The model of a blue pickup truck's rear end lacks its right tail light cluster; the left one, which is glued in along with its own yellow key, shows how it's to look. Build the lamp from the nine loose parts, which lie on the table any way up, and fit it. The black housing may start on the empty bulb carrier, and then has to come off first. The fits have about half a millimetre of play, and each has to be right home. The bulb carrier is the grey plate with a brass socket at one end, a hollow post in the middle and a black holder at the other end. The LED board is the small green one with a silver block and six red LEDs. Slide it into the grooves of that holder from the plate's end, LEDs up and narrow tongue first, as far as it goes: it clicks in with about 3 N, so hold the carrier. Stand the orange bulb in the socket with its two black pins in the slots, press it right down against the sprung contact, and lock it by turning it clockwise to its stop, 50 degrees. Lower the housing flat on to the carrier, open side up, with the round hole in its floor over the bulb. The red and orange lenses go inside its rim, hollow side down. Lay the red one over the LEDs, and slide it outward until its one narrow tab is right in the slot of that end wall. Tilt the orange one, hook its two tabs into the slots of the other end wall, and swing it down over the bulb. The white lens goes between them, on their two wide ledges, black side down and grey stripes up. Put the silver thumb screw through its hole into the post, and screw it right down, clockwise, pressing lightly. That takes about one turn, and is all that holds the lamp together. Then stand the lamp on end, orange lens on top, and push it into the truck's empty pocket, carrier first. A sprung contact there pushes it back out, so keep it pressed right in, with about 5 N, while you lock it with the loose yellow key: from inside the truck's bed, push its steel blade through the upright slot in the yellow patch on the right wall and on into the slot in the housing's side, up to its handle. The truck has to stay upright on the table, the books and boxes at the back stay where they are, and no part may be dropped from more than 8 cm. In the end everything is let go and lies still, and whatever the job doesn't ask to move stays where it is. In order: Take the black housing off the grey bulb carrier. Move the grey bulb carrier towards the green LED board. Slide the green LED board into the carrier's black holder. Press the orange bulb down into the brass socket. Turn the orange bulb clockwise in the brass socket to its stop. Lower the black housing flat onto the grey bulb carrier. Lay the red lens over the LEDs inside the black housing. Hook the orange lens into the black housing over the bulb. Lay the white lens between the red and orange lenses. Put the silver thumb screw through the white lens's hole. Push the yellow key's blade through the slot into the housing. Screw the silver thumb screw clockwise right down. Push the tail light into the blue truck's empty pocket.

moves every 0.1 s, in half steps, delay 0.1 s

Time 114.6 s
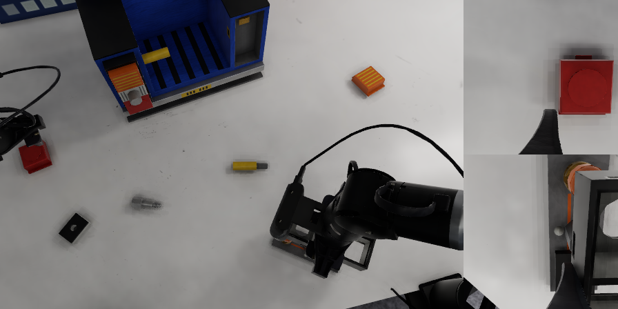C567 R544658280501600499541501591052 L411654321489597521591501541066

hold
hold
R501504504500500502490
R504506511
R506506512
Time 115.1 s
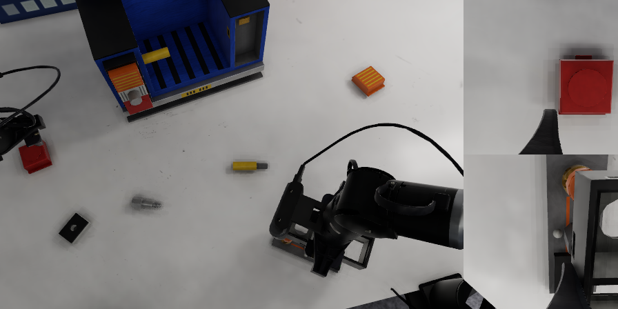C567 R543658282499600499541501591052 L411654321489597521591501541066

R508510508498502502490
R509514506
R507514504
R506518499
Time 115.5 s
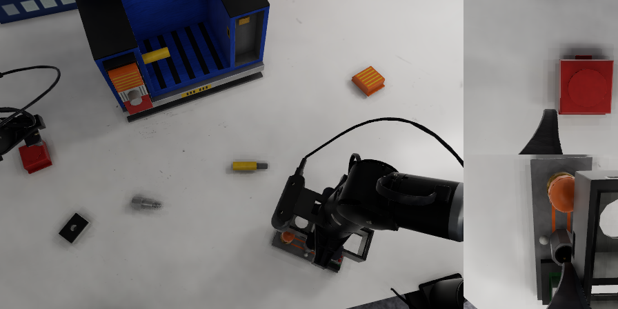C567 R544659284498600500541501591052 L411654321489597521591501541066

R505520495
R504522493
R506524491
R507524489
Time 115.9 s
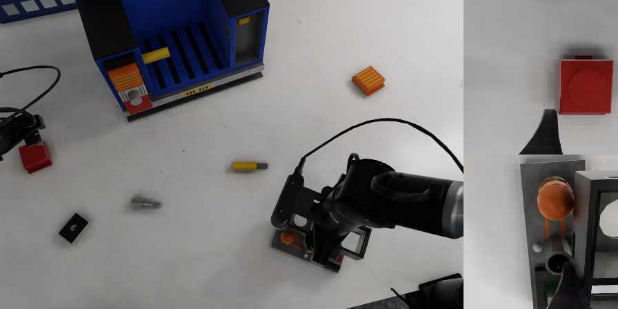C567 R544661285498600500541501591052 L411654321489597521591501541066

R506522491
R506522491
R500500500500500500490
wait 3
R498494498
R497484497
R494486490
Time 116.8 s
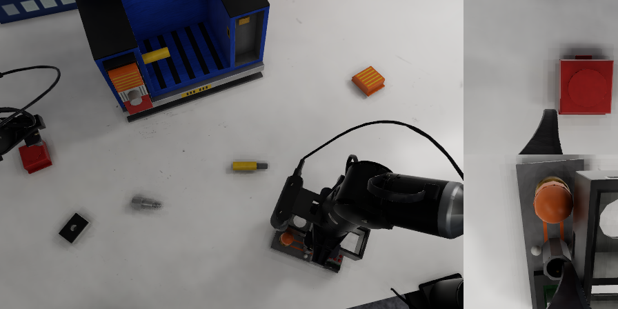C567 R543661285497600500541501591052 L411654321489597521591501541066

R491488484498498500490
R493492478
R491492475497496497490
R491492475497496497490
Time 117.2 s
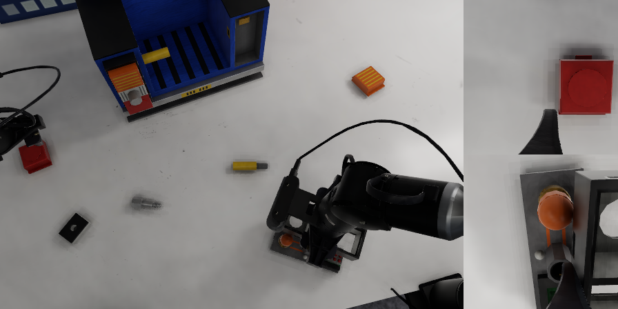C567 R541660284497600500539501592052 L411654321489597521591501541066

R491494475497496495490
R492496474497498495490
R492496474495498495490
R497498479
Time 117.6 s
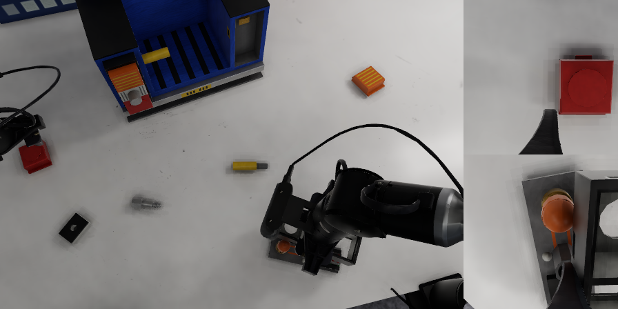C567 R539659281497600500537501593052 L411654321489597521591501541066

R497498479
R497498479
R498500479497498497490
R500506484
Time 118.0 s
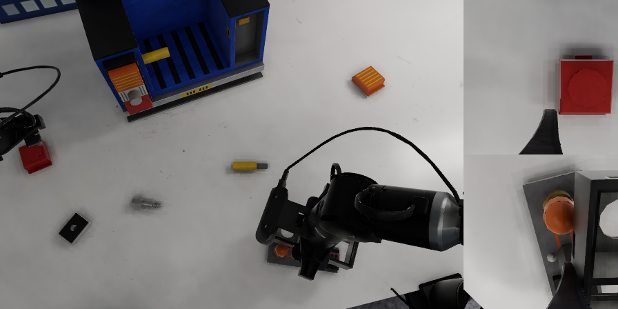C567 R538659280498600500536501593052 L411654321489597521591501541066

R503512486
R503512486
R505510487
R505508487
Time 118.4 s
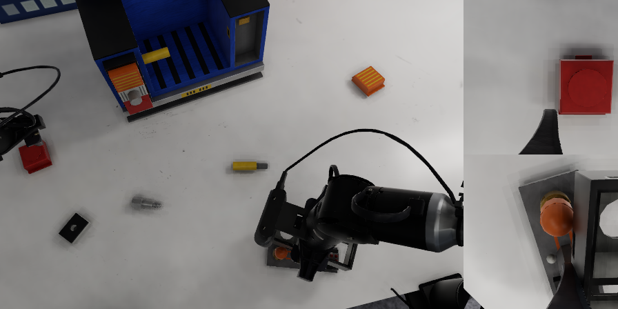C567 R538660280499600499536501593052 L411654321489597521591501541066

R505506487
R505504489
R503504488
R502504490
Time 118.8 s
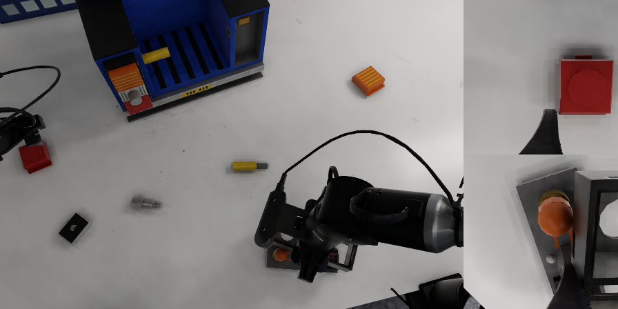C567 R538660279499600499535501594052 L411654321489597521591501541066

R502502492
R503502497
hold
hold
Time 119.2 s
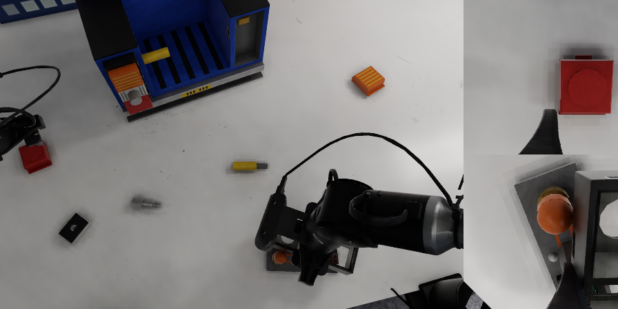C567 R538661278500600498535502594052 L411654321489597521591501541066

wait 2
R495498497502490498490
R490498492502478498490
R491498494502478500490
R489498493502476500490
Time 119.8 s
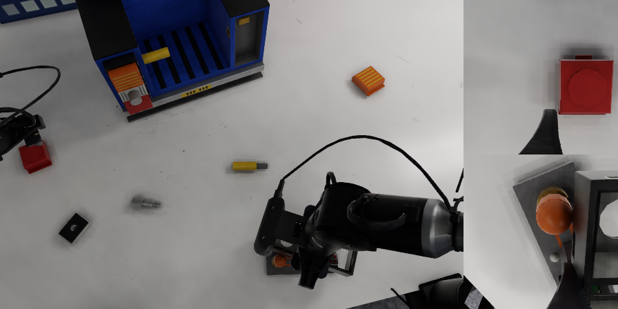C567 R537661276500600498530502595052 L411654321489597521591501541066

R489498493502474500490
R486498489502472500490
R486500489504470501490
R486500489504470501490
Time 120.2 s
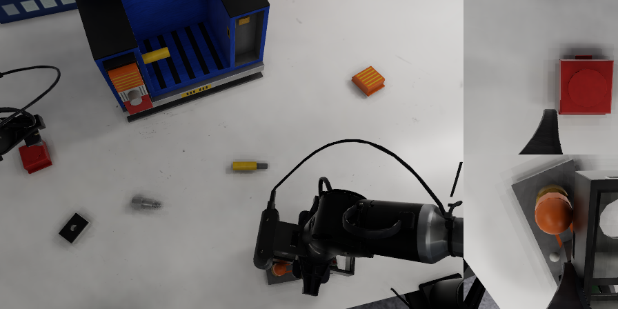C567 R536662274501600498517502599052 L411654321489597521591501541066

R487500493504474501490
R490504498504480501490
R491508502504484501490
R493510505502488500490
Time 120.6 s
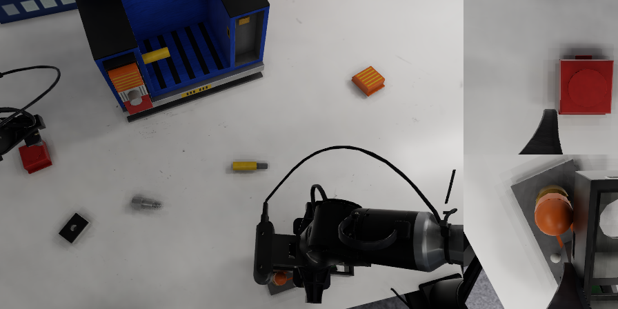C567 R536662273501600498507502600052 L411654321489597521591501541066

R500500500500500500490
hold
hold
hold
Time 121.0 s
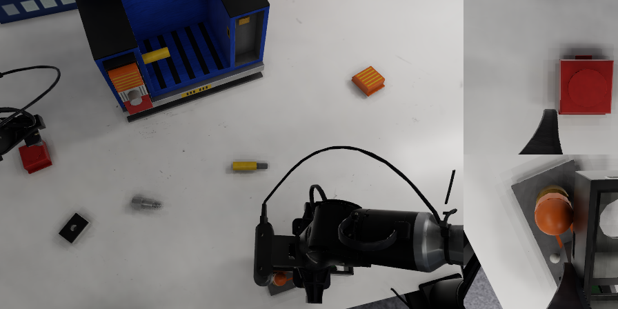C567 R535662273501600498506502600052 L411654321489597521591501541066

R500492500500498500490
R500482500
R501482496502490500490
R497482493502484502490
R494482488502472502490
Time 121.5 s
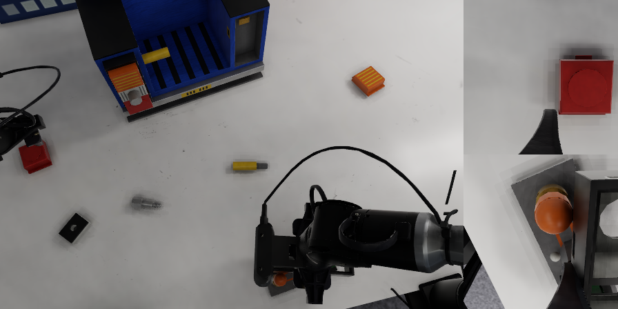C567 R535661272501600498504502600052 L411654321489597521591501541066

R493484484502466502490
R492484482502462502490
R492484482502462502490
R492484488502472502490
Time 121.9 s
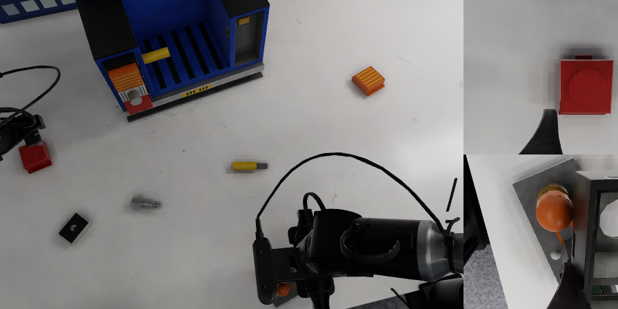C567 R535661269501600498488502599052 L411654321489597521591501541066

R494486490502474500490
R496488489502472500490
R495496493502478500490
R495502497502484500490
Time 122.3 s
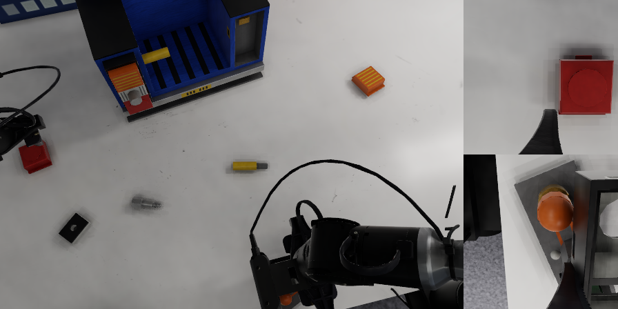C567 R534660267501600498473502596052 L411654321489597521591501541066

R496500501502492500490
R496500501502494500490
R498498502
R497498503
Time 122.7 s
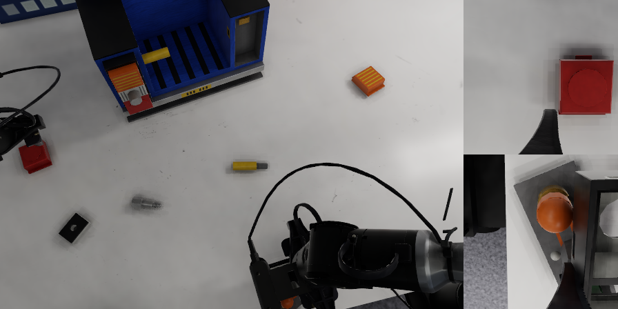C567 R534661266501600498471502596052 L411654321489597521591501541066

R497498503
R497498503
R497498503
R497498503
R497498503
R498498502
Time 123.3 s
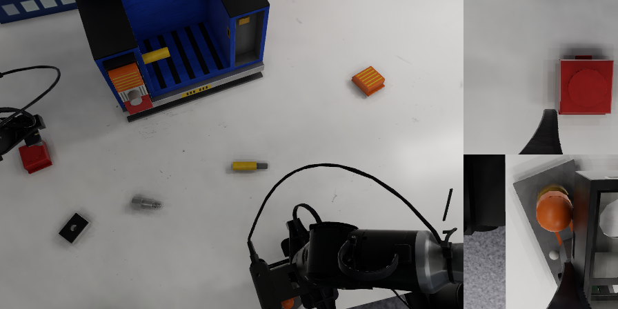C567 R534661266501600499470502595052 L411654321489597521591501541066

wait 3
R497498493500492502490
R499498487500484502490
R499498485500480502490
R502498484500478502490
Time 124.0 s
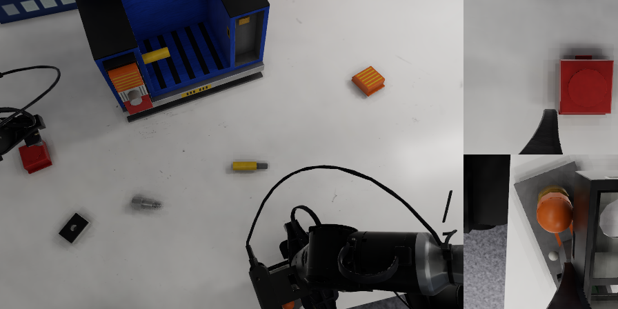C567 R533661265501600499463501593052 L411654321489597521591501541066

R502500482500476502490
R504502480500474502490
R505502485498482502490
R508502483498482500490
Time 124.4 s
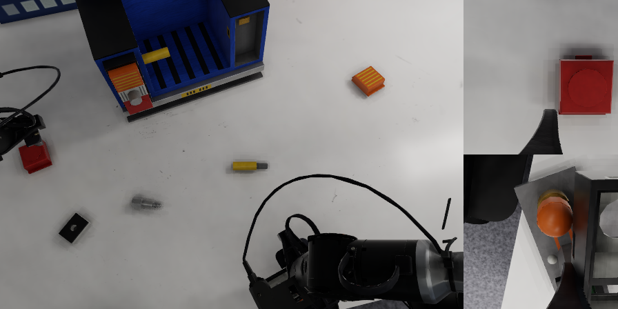C567 R533661263500600499451501587052 L411654321489597521591501541066

R508504481498480500490
R511506480498478500490
R510510484498482498490
R510514490498488498490
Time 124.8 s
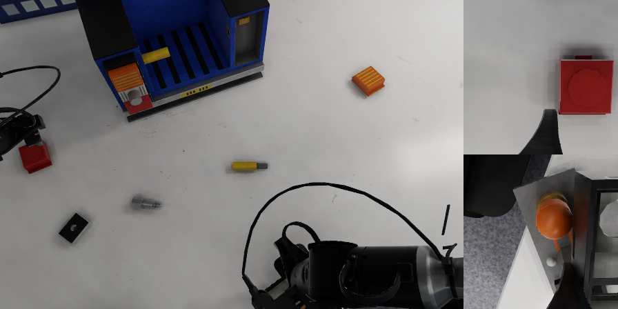C567 R533661261500600499442501581052 L411654321489597521591501541066

R508514492498492498490
R510518494
R509522496
R509526496
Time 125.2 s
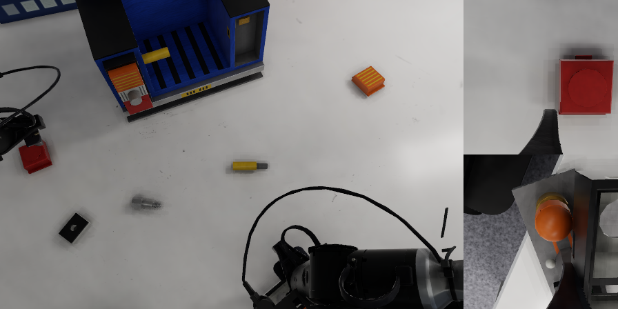C567 R533662261499600499439500579052 L411654321489597521591501541066

R500500500500500500490
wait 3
R497492503 L527486508504504501489
R493482511500502500490 L552472514506508499489
R493478513 L558466515506510499494
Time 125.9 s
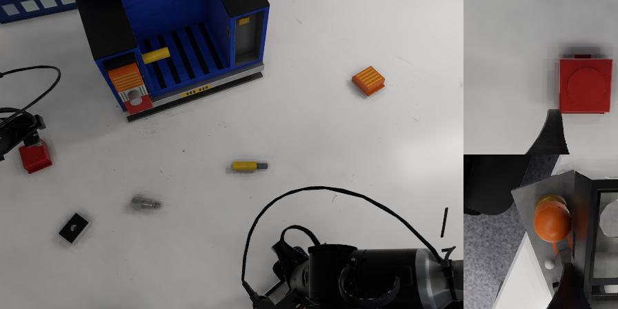C567 R531661261498600499439499579052 L413652321489597522592501540056

R492470519 L570464518508512500484
R490462525 L577466515506514501484
R487456530498502498490 L585468513506514499492
R495470521 L560478507502510498500
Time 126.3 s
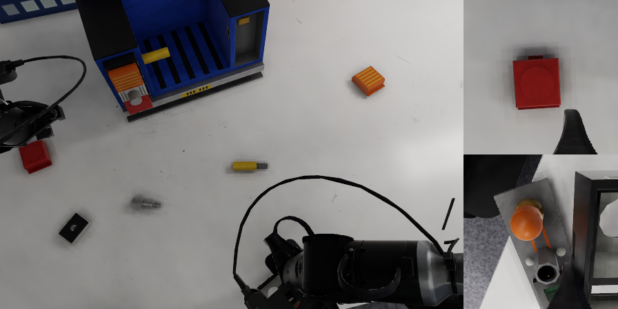C567 R528655264497600500439498579052 L425646325491596528594500533040

R510478539 L559480503502510498500
R520482556499504496490 L569476503502512498500
R523478573499506496490 L582470502504514499500
R517482551 L562478499502510500500
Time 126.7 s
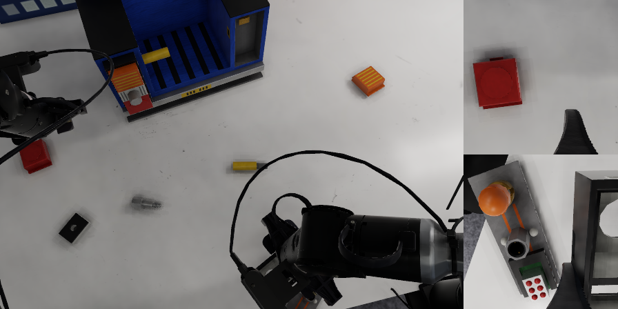C567 R528653271497600500440499580052 L433643326493595531596498528040

R530488548 L559480495502510500500
R546494553498504498490 L565480492502512498500
R559496564498506498490 L578478491502514498500
R551498546499504496490 L563482492500510498500
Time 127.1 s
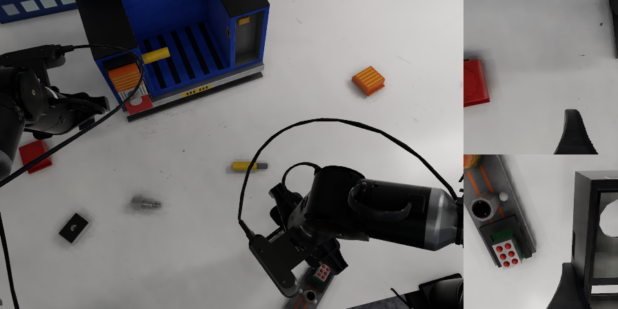C567 R533651282498600500442498581052 L445638327495594535598497521040

R554498543499504496490 L564484488500510498500
R562498545499506496490 L569486485498512498500
R574500553499506496490 L582484483500516498500
R559500538 L563488485500512498500
